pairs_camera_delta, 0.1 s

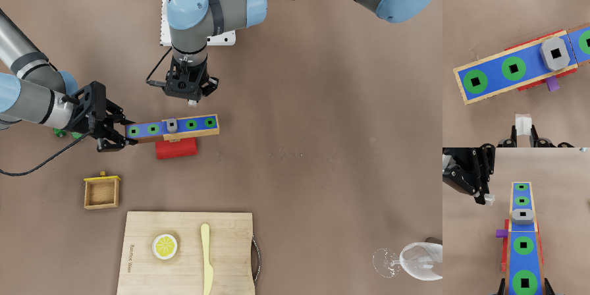R -233 -37 774, 61 22 76, 15 91 -38, 49. L -76 -139 814, -4 39 92, -98 -17 3, 20. Camera 803, 4 -39 -92

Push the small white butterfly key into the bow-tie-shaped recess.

R: position x=+0 y=+0 z=+0 grip=-41 | L: position x=-81 y=+35 z=-11 rotation rx=+0.6 ry=-7.2 rz=-15.6 grip=-20
